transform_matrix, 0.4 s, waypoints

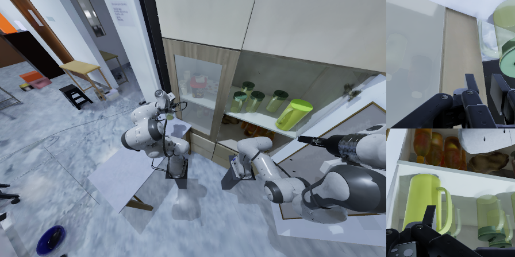R -164 -380 661, 62 -16 -76, 26 97 0, 89. L 456 379 320, 52 -9 -85, 15 99 -1, 22. Camera -454 136 1104, 63 2 -78, 2 -100 -1
right matrix: -0.738 0.256 0.625 -0.164 0.196 0.967 -0.164 -0.380 -0.646 0.002 -0.763 0.661; gripper: 0.089
left matrix: -0.838 0.150 0.524 0.456 0.120 0.989 -0.091 0.379 -0.532 -0.013 -0.847 0.320; gripper: 0.022

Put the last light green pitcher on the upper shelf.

right matrix: -0.738 0.255 0.625 -0.164 0.195 0.967 -0.164 -0.380 -0.646 0.000 -0.763 0.661
left matrix: -0.794 0.173 0.583 0.491 0.141 0.985 -0.101 0.426 -0.591 0.002 -0.806 0.266
